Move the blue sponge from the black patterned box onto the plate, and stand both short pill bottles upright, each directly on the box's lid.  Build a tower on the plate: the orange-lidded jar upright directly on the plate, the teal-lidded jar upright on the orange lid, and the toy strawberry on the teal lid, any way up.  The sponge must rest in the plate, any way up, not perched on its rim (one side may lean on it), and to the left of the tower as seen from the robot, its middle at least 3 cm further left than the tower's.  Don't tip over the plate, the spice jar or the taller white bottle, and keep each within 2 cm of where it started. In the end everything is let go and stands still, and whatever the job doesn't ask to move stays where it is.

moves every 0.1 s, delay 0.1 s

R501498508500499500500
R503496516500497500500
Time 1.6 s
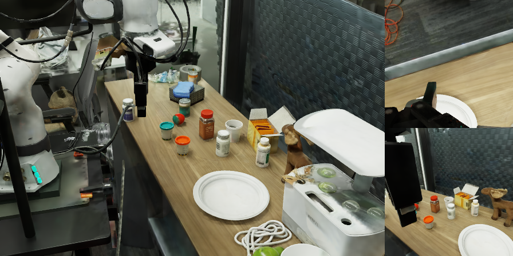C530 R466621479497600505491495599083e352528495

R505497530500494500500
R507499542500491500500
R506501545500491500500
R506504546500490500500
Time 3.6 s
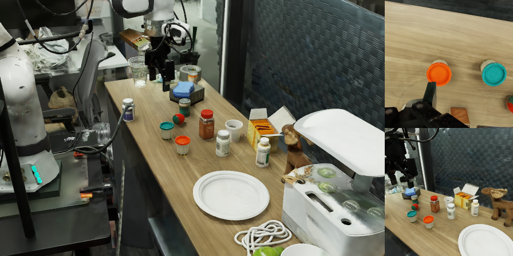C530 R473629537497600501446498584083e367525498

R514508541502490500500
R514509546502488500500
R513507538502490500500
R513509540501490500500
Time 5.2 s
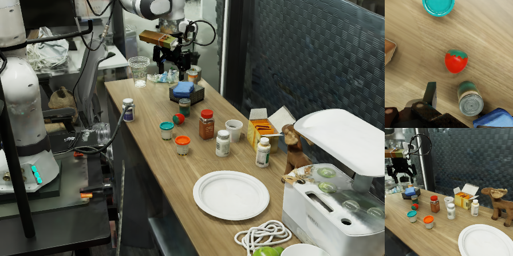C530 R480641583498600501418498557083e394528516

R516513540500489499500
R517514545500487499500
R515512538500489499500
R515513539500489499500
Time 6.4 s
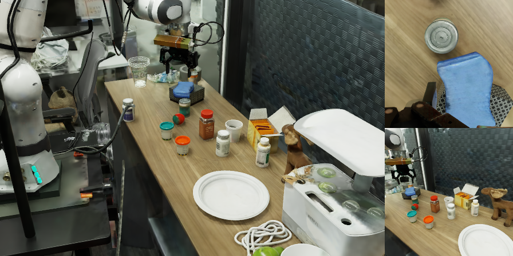C530 R486653615499600500405499533083e412539533

R511512524499493499500
R510510520499493499500
R509509518499494499500
R508507515500495500500
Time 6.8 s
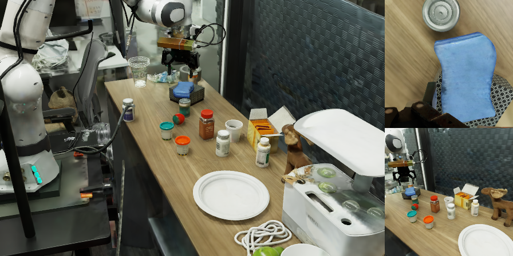C530 R488656621500600500404500528083e415543537

R507505511500496500500
R506505509499496500500
R505506507499497500500
R504507507499497500500
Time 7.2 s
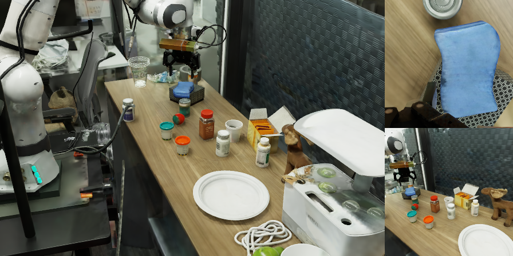C530 R489658623500600501404500526083e417546539

R504508506
R504505505
R504503504
R504501503
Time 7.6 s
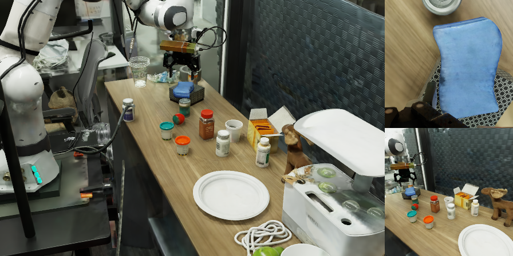C530 R489660624499600500403499526083e418547540

R504500502
R503500502
R502500502
hold
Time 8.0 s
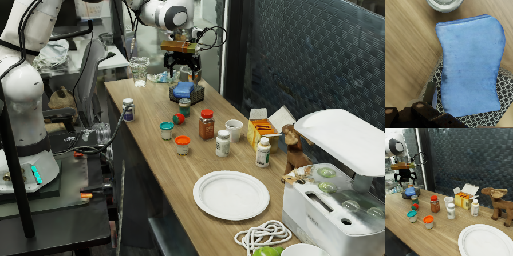C530 R490660625500600500403500525083e418547540

hold
hold
hold
hold
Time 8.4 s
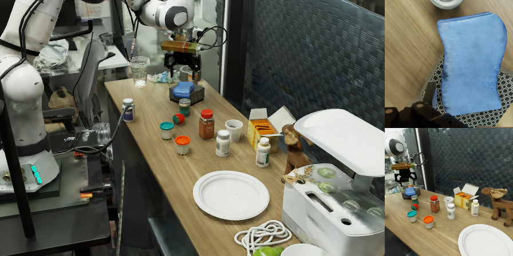C530 R490660625500600500403500524083e418548541

hold
R500503497
R501507496
R502511494
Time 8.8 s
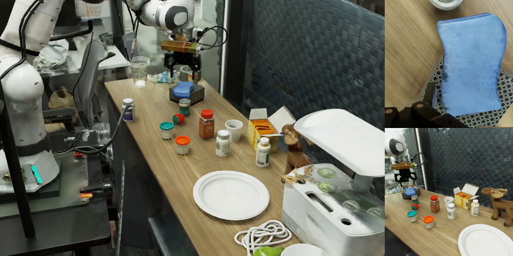C530 R490661625500600500403500524083e419548541

R503513492
R505515491
R505515492
R505515494
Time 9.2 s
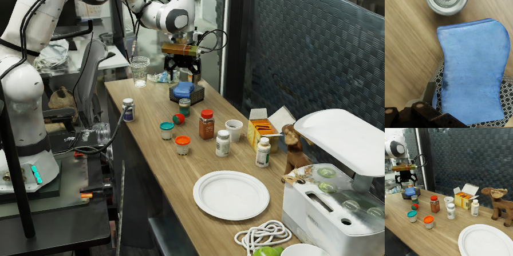C530 R490664623498600498403499524083e420549541

R504514496
R504512497502500498500
R503512498502500498500
R503512498502500498500
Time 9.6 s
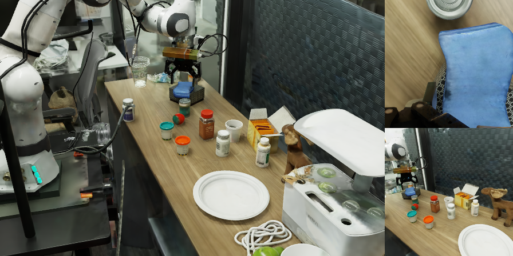C530 R490667623498600497403499523083e421551542

R503511498503501498500
R503508498503501498500
R503505497502501498500
R503503497502501498500
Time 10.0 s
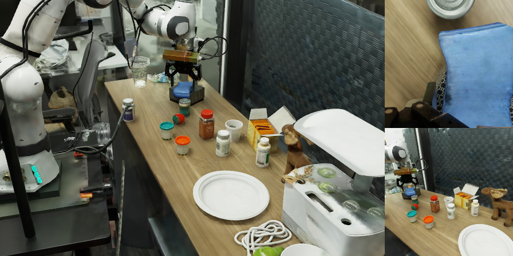C530 R490670623498600498403499523083e421551542

R503502497502501498500
R503502497502501498500
R501501497
R500500497501501499460
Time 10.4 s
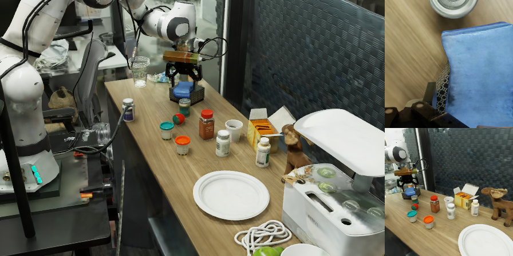C530 R491671623500600499403500524083e421551542

R499499497501500500460
R499497498500500500460
R498496498500500500468
R498496499500500500477
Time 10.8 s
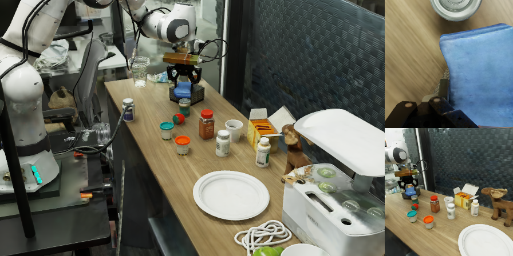C530 R491671623500600500403500524060e421551542

R498497499500500500479
R498498500500500500480
R499499500500500500481
hold
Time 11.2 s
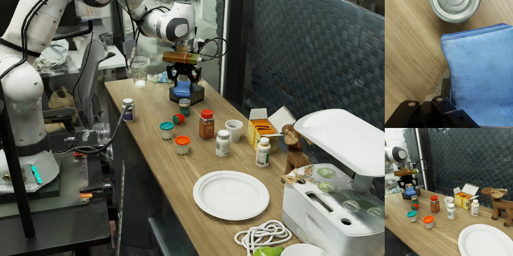C530 R491670622500600500403500524058e421550541

hold
R500493499
R501485498
R504475483500505500490
R507468467500509501490
R508470454499513502490
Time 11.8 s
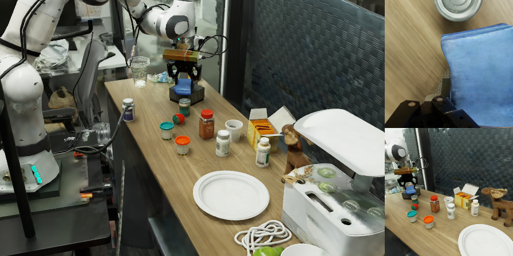C530 R493665620502600501403502526058e419548539

R507474448499515502490
R505479448499516502490
R499487463499512503490
R498489465500512503490
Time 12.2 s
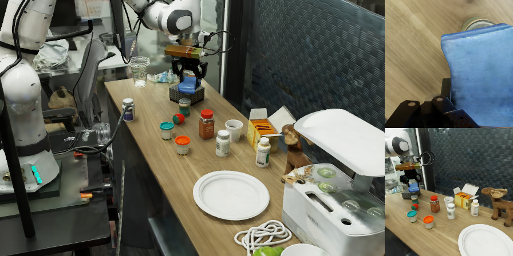C530 R498658605502600500407502538058e416542532

R500490464500513502490
R503490459500515502490
R503491468500512502490
R504491467501513502490
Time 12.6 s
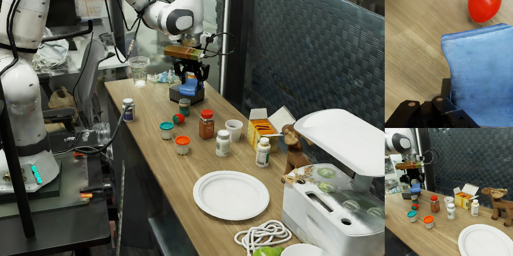C530 R499656594501600499412502548058e414539528

R504491465501514501490
R506491460501516501490
R504493470501512501490
R505493469501513501490
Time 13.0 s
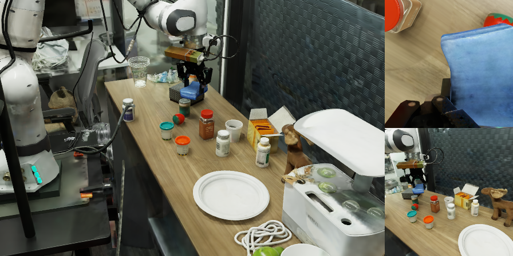C530 R502654582501600499418501557058e412536524

R506494468501514501490
R508494462502515501490
R507494471502512501490
R508494469502513500490
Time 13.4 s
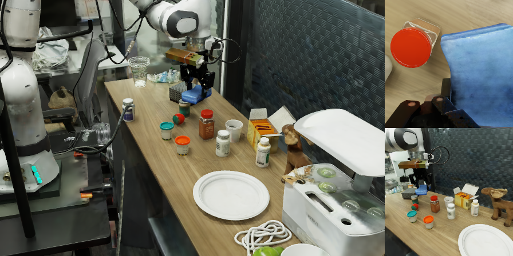C530 R504653571500600498425501566058e410534520

R508494468502514500490
R510495463502515500490
R508496473502512500490
R509496471502513500490
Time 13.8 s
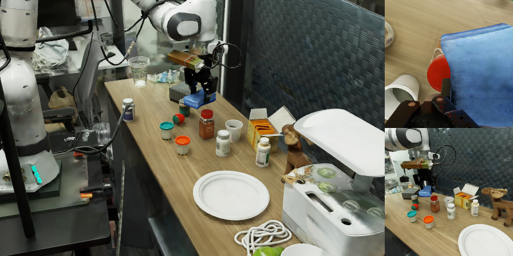C530 R507653560500600498433501575058e409533517

R509497469501514500490
R511497464501515499490
R509497473502512499490
R510498471502513499490
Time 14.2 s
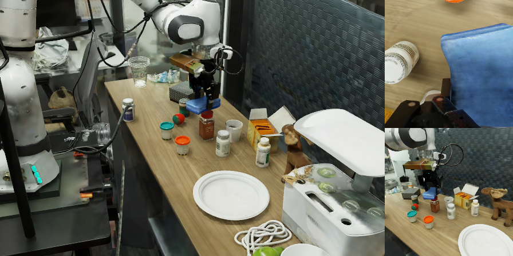C530 R509652549500600498442501582058e409533515

R511498469502514500490
R513499463502515500490
R511498472502512500490
R511499471501513499490
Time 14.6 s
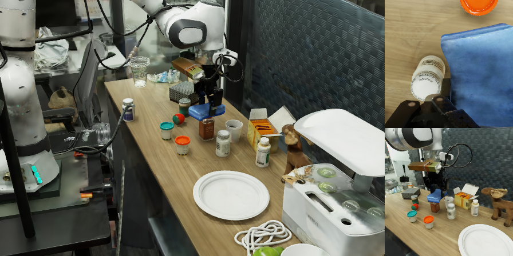C530 R512653537499600499452501588058e409532512

R512501470501514499490
R513502465501515499490
R511501473502512499490
R513503471502512500490
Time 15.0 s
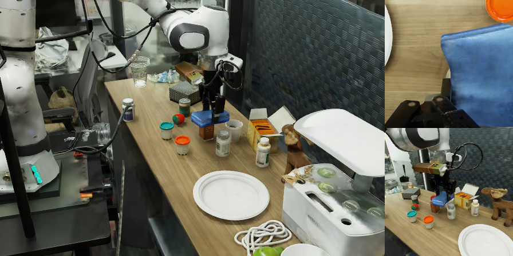C530 R514653527500600498463501593058e410532510

R514504469502513500490
R517506463501515500490
R515507473501512500490
R518510472501513499490
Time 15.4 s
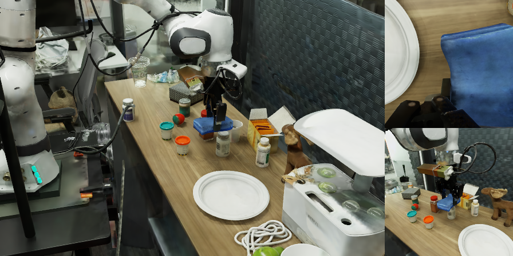C530 R516654515499600499474501596058e411533508

R520512470501514499490
R522513464501515499490
R520511472501512500490
R522513471501512500490
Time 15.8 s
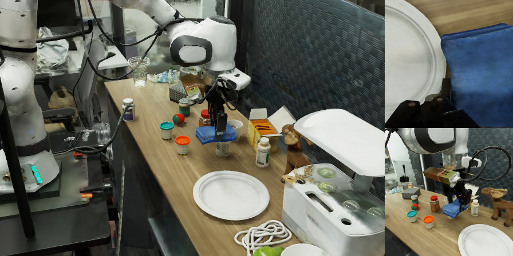C530 R518657505500600499485501599058e413534506

R524515470500513500490
R526518465500514500490
R523515473500511500490
R524520473500511500490
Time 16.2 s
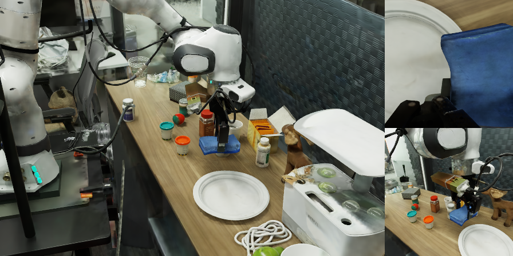C530 R520660495499600499496501600058e417536505

R524524472501512499490
R525528468501513499490
R522523475500510500490
R521527478500508500490
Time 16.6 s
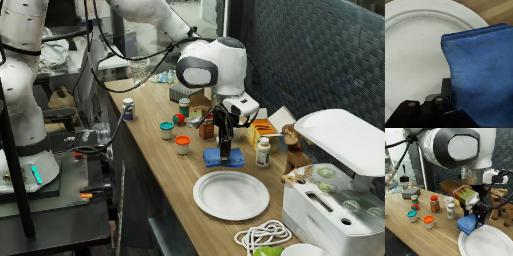C530 R522666486499600500506500600058e422539503

R521529484500507500490
R521530486500507499490
R519527489500506499490
R518525492500505499490
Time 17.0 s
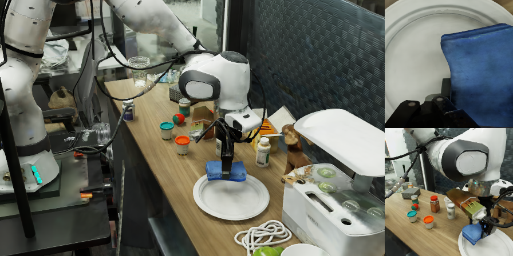C530 R524674481499600500511500599058e427543502

R517521496500503500490
R516519498
R516517499
R515515499
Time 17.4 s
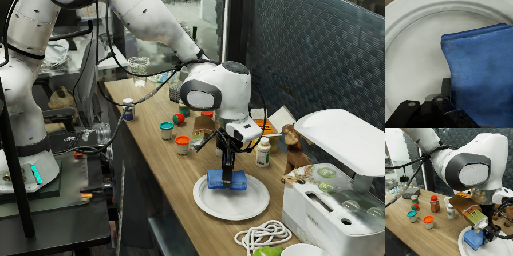C530 R524679480499600499512501599058e430545502

R515512500
R514512500
R514512501
R514513501
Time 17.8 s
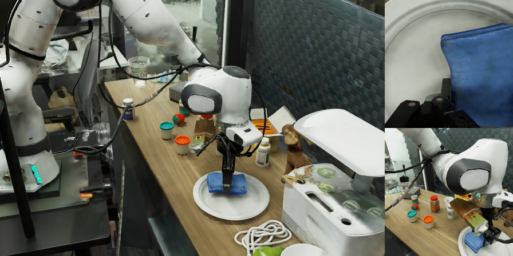C530 R525681479499600499512501599058e432547502

R514512502
R514509502
R514507502
R514505502
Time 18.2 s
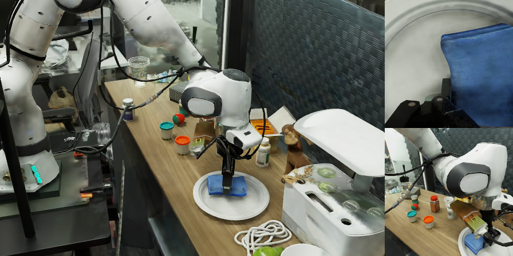C530 R525683479499600499512502599058e433548502

R514505501
R513505501
R511505501
R508504501
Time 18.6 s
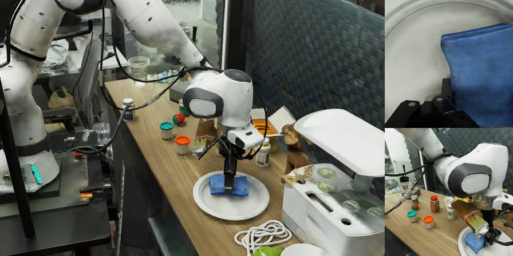C530 R527683479500600499513501599058e434549502

R504503500
hold
hold
R498498501
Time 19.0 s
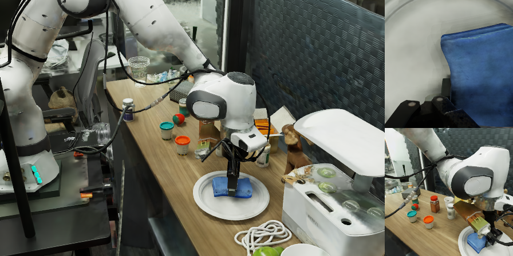C530 R529685479500600499514501599058e435550502

R498497501
R497498501
R497498501
R497498501
R497498501
R497498501
R497498501
R497500501
R497502501
R498502501500500500525
R498502500500500500525
R498502500500500500525
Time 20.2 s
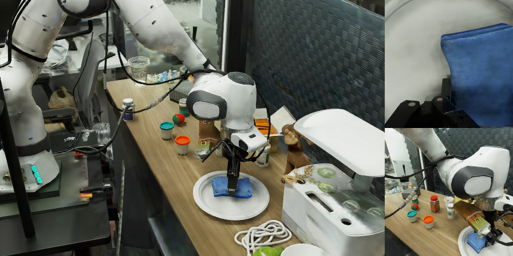C530 R529685480500600499513501599066e435550502

R498502500500500500517
R498502500500500500508
R498502500
R497494501
